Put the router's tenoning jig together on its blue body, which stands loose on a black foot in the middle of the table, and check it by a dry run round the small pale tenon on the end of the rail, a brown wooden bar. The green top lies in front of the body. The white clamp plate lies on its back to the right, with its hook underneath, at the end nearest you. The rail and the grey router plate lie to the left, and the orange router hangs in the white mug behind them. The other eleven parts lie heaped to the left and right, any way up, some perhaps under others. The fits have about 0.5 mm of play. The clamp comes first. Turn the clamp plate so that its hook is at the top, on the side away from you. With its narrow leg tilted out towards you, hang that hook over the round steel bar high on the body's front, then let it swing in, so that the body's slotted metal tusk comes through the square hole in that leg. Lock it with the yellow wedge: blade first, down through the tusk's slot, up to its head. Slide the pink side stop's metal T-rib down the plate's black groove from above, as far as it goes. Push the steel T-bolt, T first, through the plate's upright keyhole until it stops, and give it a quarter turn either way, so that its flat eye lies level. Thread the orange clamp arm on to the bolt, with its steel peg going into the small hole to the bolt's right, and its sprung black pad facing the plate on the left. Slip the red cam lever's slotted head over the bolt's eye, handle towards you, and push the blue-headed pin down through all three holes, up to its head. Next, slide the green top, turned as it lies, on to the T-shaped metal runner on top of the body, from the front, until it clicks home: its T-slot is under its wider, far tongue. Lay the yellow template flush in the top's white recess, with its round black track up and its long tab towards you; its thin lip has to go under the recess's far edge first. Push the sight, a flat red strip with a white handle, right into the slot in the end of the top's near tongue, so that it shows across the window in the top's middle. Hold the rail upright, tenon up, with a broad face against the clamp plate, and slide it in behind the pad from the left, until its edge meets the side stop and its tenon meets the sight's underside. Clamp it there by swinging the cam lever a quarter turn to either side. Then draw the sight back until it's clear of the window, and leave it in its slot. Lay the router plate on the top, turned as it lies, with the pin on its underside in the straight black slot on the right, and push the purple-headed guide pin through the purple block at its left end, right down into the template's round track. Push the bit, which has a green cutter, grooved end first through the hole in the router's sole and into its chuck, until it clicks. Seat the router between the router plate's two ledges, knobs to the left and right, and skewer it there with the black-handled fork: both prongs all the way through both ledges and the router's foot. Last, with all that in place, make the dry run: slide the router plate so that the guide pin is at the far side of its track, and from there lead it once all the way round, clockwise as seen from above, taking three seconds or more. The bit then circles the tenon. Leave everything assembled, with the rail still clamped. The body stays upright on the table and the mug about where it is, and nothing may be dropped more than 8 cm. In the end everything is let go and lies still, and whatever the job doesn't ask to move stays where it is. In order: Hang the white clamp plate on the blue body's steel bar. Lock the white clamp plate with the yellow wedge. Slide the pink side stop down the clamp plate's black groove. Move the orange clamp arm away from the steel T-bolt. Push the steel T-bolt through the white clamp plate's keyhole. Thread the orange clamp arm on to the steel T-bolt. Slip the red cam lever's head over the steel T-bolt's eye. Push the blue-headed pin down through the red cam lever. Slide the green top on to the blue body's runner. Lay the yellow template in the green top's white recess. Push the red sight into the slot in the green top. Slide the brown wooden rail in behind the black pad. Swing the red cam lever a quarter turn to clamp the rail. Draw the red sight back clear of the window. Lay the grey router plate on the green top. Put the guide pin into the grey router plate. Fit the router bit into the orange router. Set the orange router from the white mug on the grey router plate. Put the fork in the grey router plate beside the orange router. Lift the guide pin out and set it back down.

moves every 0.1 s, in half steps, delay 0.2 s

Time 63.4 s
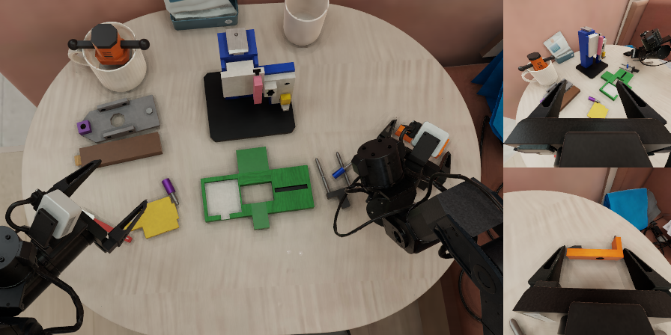C575 R575726325547551572584500445096 L457685296561522576578501438087

R464474466486496523500
R460474467478494535500
R460466469473498542460
R460466465469502548460
R460466461461508550460
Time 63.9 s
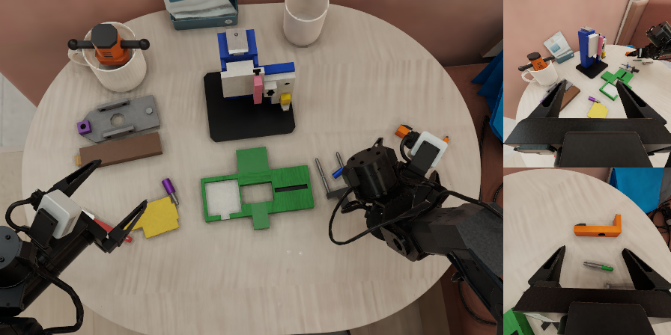C575 R566722315531572563584510447082 L457685296561522576578501438087

R462466461457514549460
R462466465457518545470
R464472466455522543487
R466476470459522537500
R474482474464520530500
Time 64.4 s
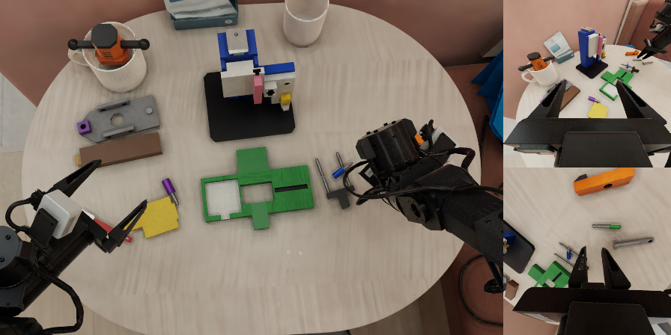C575 R555716303498597526568520430021 L457685296561522576578501438087

R481490481473514520500
R487498489481512515500
R490508493489506507500
R496516496494502502500
R496516498
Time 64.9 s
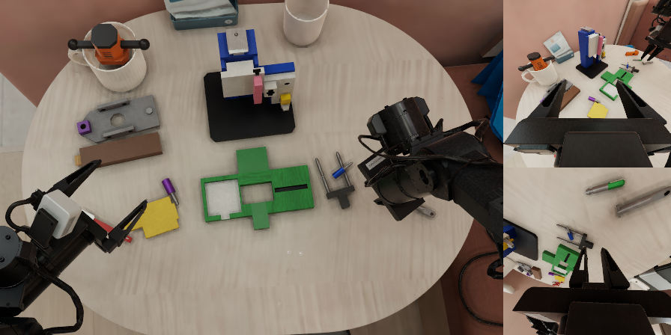C575 R550714299483598507556515419021 L457685296561522576578501438087

R496514498
R498508498
R498504498
hold
hold
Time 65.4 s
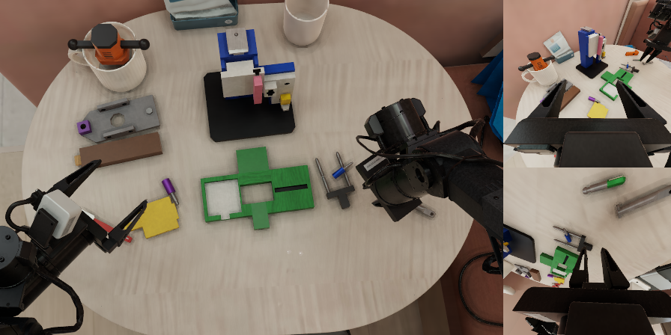C575 R550716299483598505556514418021 L457685296561522576578501438087

R506500496498508500510
R512496495496516498510
R520496493494524496506
R526494496494530494500
R536494494493542491500
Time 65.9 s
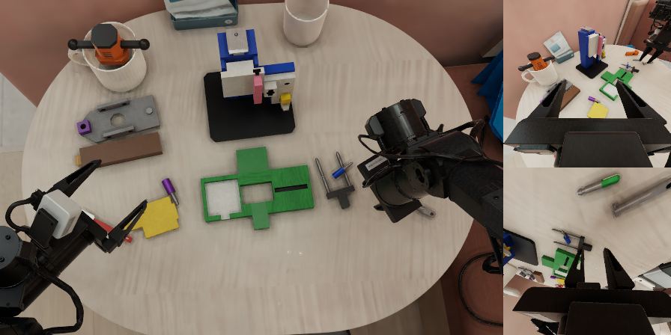C575 R551716298485599504547511413030 L457685296561522576578501438087

R543494491489554489500
R549492489489560487500
R551492489491562487500
R549490491493562488500
R549490491493562486500
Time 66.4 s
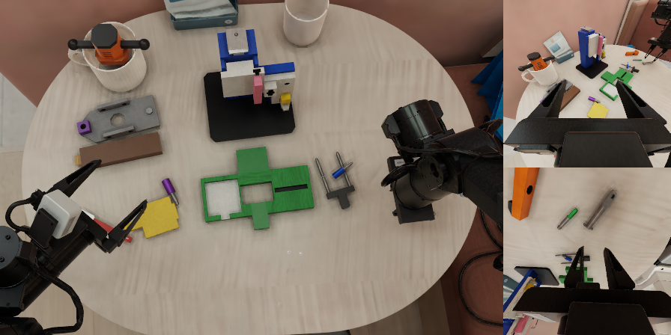C575 R562715296495600500500500400031 L457685296561522576578501438087

R545490491495552486500
R538492494497546488500
R528498494499534492500
R522504493498522494500
R514510495498512496500
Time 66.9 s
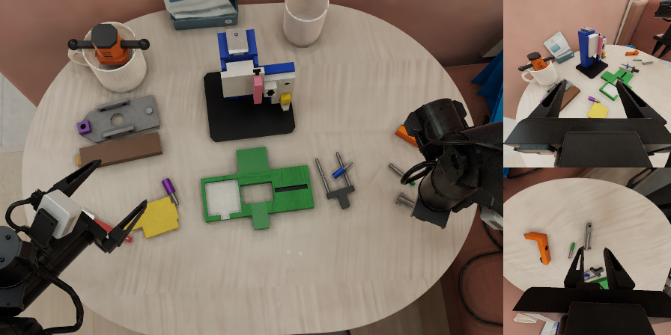C575 R571714294505600495456498410031 L457685296561522576578501438087

R508514499
R504514500
R504512498
R504508498
R502504500
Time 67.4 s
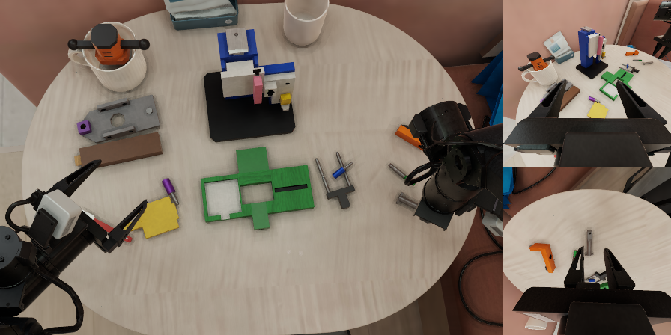C575 R573716293506600494451498413031 L457685296561522576578501438087

hold
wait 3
R502500500500494502500
R502498500500486506500
R502498498499476512500
R502500498499470516500
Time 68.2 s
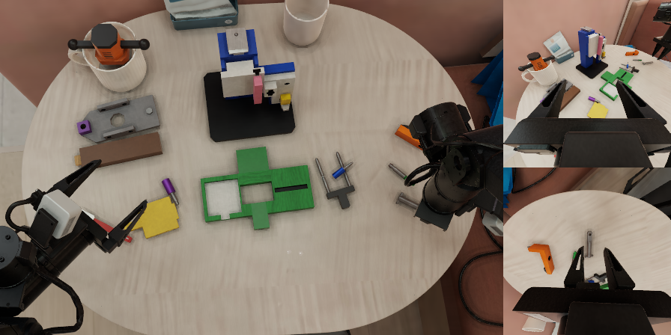C575 R573717293505600494456497410031 L457685296561522576578501438087

R506498496501460520500
R508500497502450524500
R508500497506444526500
R508500497510442529500
R510500497514442527500
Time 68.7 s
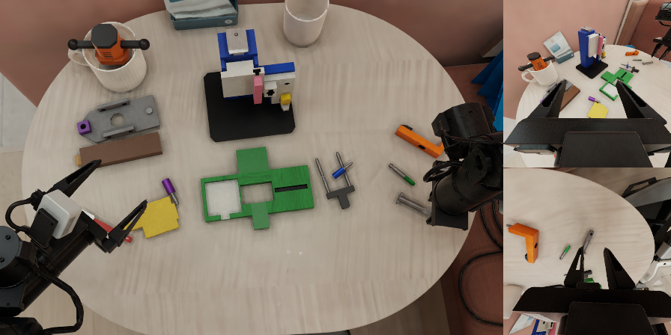C575 R574718292489599493499493400031 L457685296561522576578501438087

R512500497518442527500
R508498497522442526500
R508498497524444526500
R508498497529446524500
R510502497533448522500
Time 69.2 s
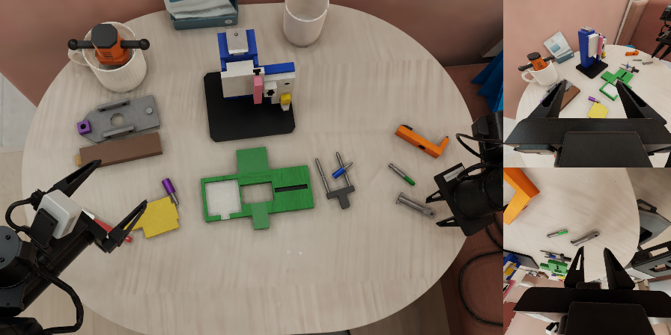C575 R576718292467594497553516417031 L457685296561522576578501438087

R510500495537448520500
R510500495539448521500
R508500497541450519500
R508500497543454515500
R508502495547454513500
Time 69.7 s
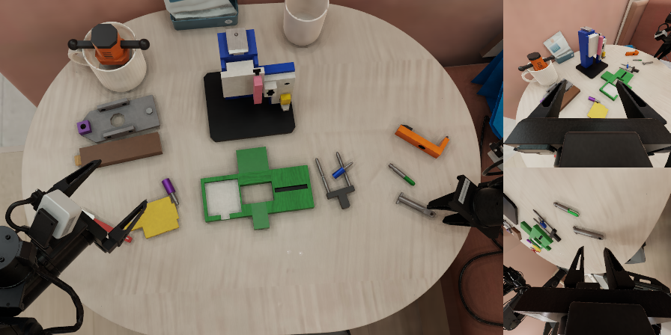C575 R578718292449586507579550464031 L457685296561522576578501438087

R508502495549456513500
R510502495550458509500
R510502497552460507500
R508502497554462506500
R508504495556464504500
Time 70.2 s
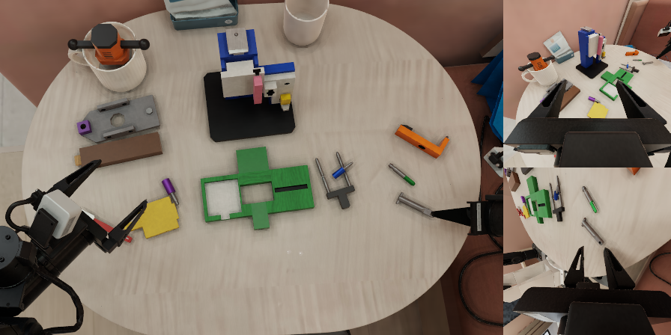C575 R580719291435574520576560526031 L457685296561522576578501438087

R508504495556466502500
R508504495556468500500
R508502495558470498500
R506502494558474498500
R506504494550480495500
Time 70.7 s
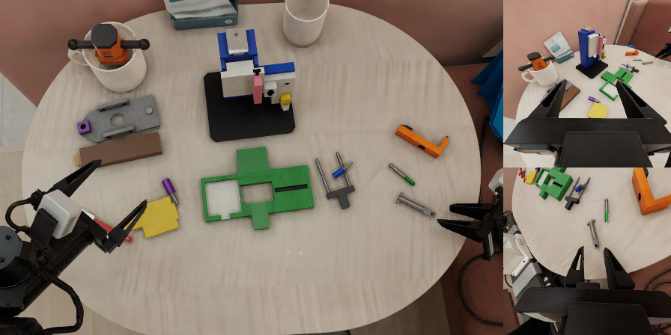C575 R582719291427559533558530576031 L457685296561522576578501438087

R504504494542482495500
R498504498528488498500
R494508502514494499500
R492508501506498500500
R492508501
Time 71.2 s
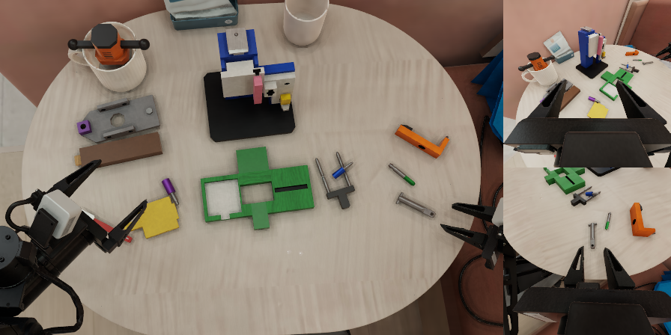C575 R583720291424550541547500588031 L457685296561522576578501438087

R490506499
R492504499
R494502500
hold
hold
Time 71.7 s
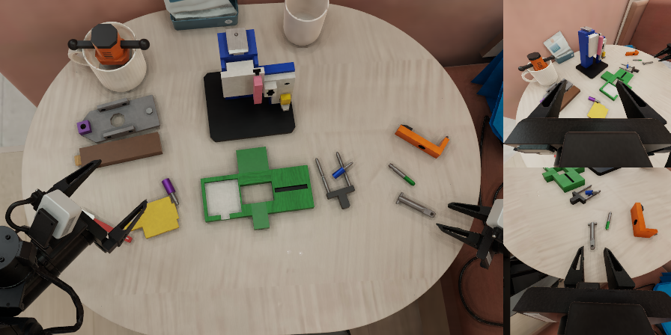C575 R582722291424550541548500588031 L457685296561522576578501438087

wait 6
R483512509
R465526518498498500500
R463528514
R473522508
R484514507
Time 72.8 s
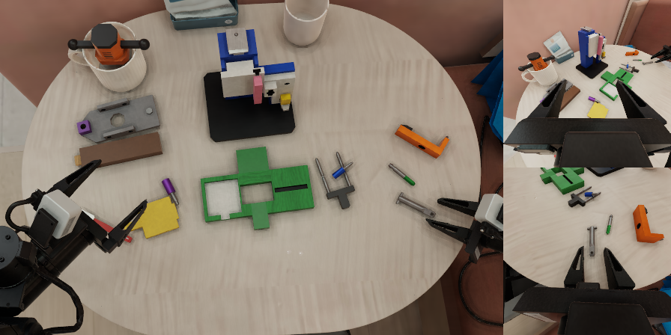C575 R576725294423549540546501589031 L457685296561522576578501438087

R490510505
R492508503
R496506502
R500504502
hold
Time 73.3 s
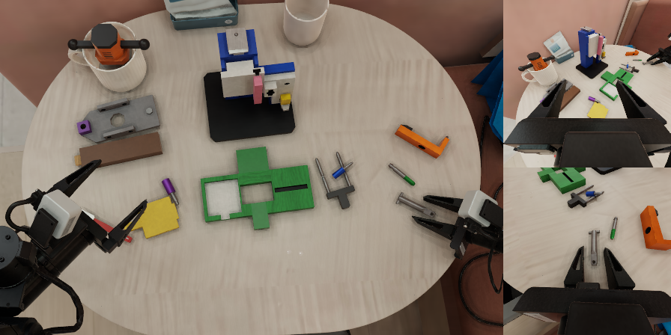C575 R573727295422549540546501589031 L457685296561522576578501438087

R502502500500500498470
R502502500500500498470
R502502502500500498484
R502500502500500498491
R500500500500500498491
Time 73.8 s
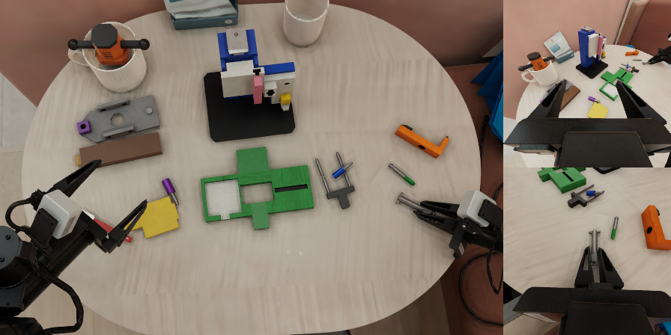C575 R573727295423549540546501589011 L457685296561522576578501438087

R500502500500500500491
hold
hold
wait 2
R502486502 L492500497502502498500
R502470502502500498491 L486500495
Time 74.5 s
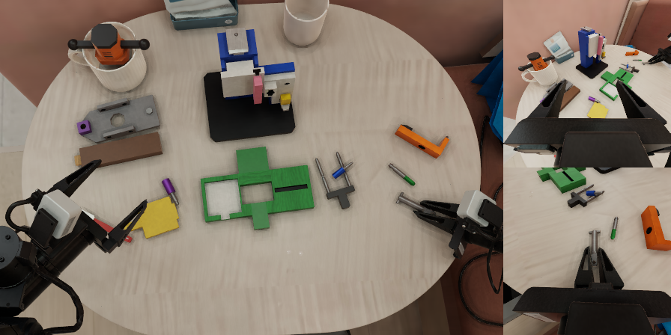C575 R573727295423549540546501589011 L457685296561522576578501438087

R494456506503500492491 L480500495500504500500
R485446509505498486491 L478502495500506500500
R463452516506494468491 L478500497
R444460522507494452491 L480498499502502498500
R428458525514494447491 L490498499
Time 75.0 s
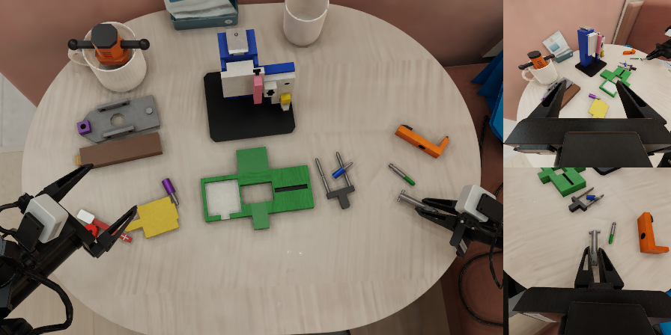C575 R572722296431561539547497588011 L453685295563521575576500435087

R422458527518494445491 L494500502
R418458527523496449491
R418460527527500454491
R416464523529502456491
R414468522531504458491
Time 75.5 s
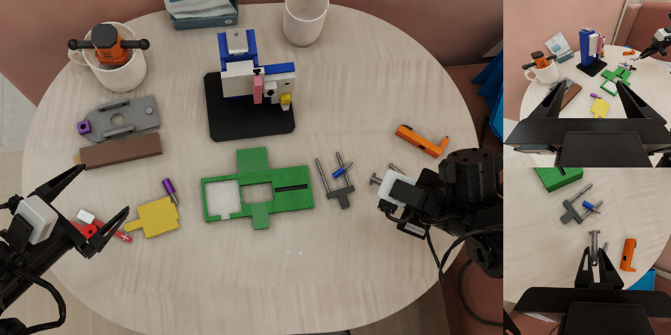C575 R556715303470582549539463584011 L451685294564520574576500435087

R410470526537508462491
R410472526540512465491
R402472528546514469491
R398472529550516475491
R394474529553520481491
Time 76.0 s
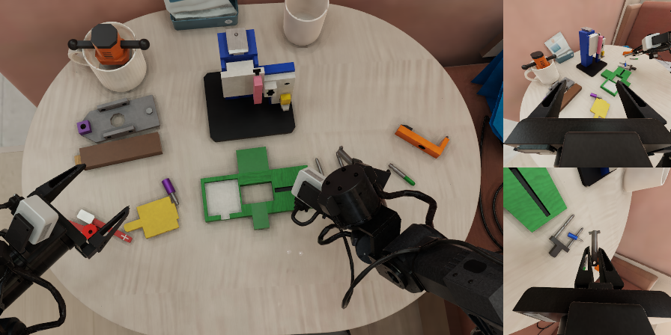C575 R538707311508563577527424559011 L451685294564520574576500435087

R392474529557524486491
R400482524551524493491
R412490520544520501491
R441496520528514502491
R465502520516508505491
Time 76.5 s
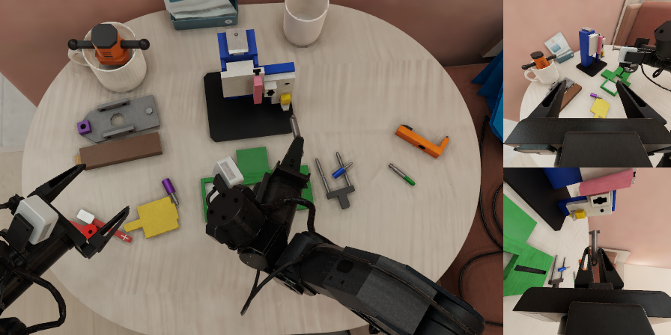C575 R516699317533519592524403511011 L451685294564520574576500435087

R482498523508504505491
R492496524504502506491
R499494522
R499494518
R497496510
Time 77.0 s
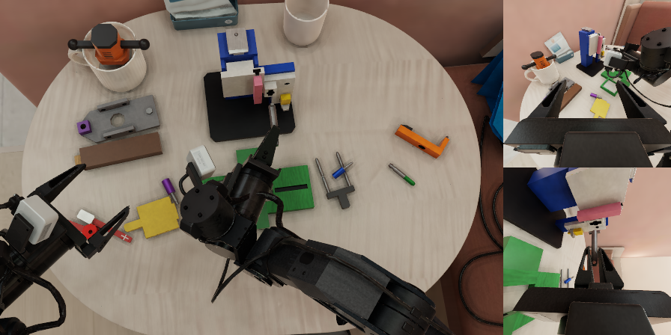C575 R511699322537513592526404503011 L451685294564520574576500435087

R498498504
R498496502
R498496502
R498494502
R498494502
R500496502
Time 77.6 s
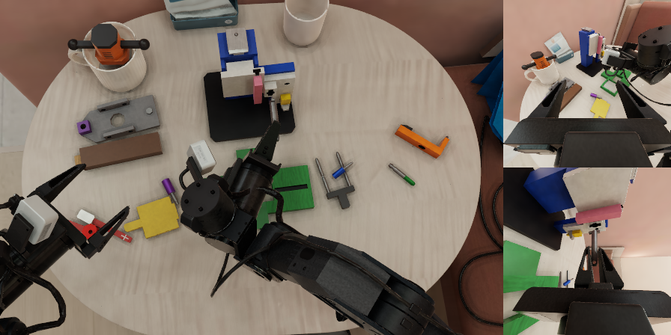C575 R511699323537513592526404503011 L451685294564520574576500435087

R500496502
hold
hold
hold
hold
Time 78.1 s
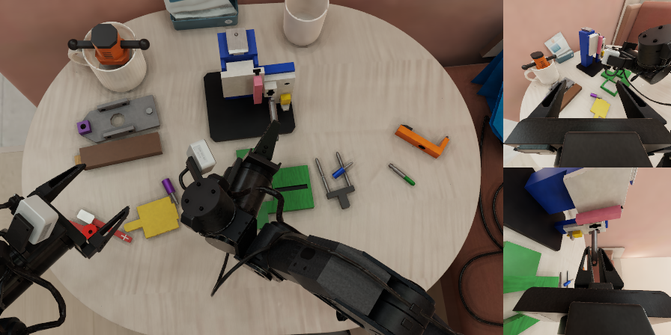C575 R511699323537513592527404504011 L451685294564520574576500435087

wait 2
R500500504502500494491
R501500510503500490491
R501504510
R501510508
R498506506
R498504506
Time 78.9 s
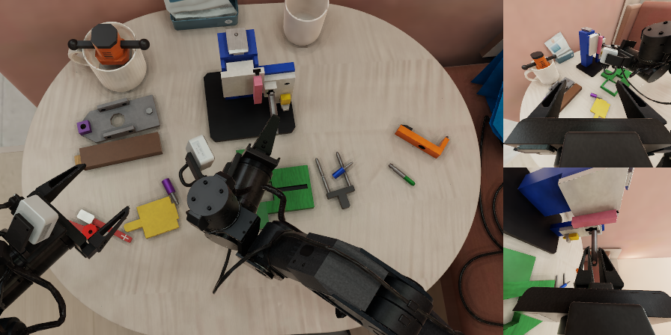C575 R511698325537511592523403502011 L451685294564520574576500435087

R497504508
R499504508
R499506508
R500500500
hold
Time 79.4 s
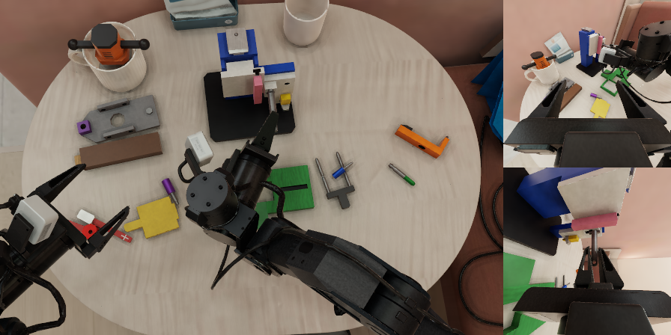C575 R510697326537511592523403502011 L451685294564520574576500435087

hold
hold
R501500492
R501498484502500500490
R501498484
R501500486
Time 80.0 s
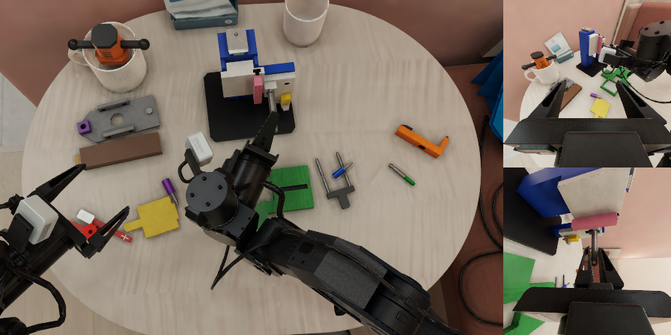C575 R511697326537511592523403502011 L451685294564520574576500435087

R501504484
R503506484498500502490
R501508484
R501502486
R498502496
